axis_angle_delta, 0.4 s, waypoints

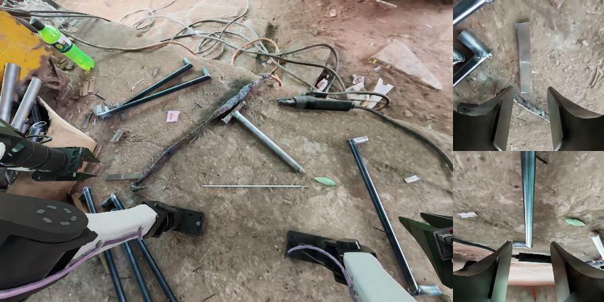R 117 -380 118, 19 8 -98, -34 94 1, 46. L 108 491 109, -5 27 -96, 98 20 1, 40. Camera 94 6 551, 28 16 -95, 17 -98 -11

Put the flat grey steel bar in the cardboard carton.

right rotation: 0.60 0.07 0.80 0.1; gripper: 4.6
left position: -0.3 -2.1 -4.4; rotation: -0.91 0.01 0.41 5.5; gripper: 4.1
